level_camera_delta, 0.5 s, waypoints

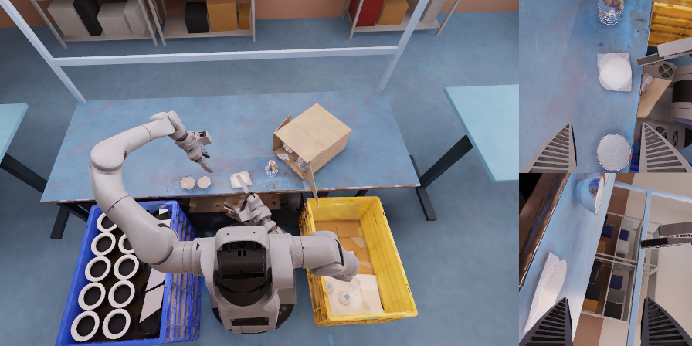R -96 1219 649, -47 3 88, -21 -97 -8, 93. L -255 1143 708, 31 95 2, 25 -6 -97, 83. Camera 1318, 0 87 50, 100 0 0

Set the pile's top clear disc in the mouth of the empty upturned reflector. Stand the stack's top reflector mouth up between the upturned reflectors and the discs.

R590497516475509560501 L549521509505524486501
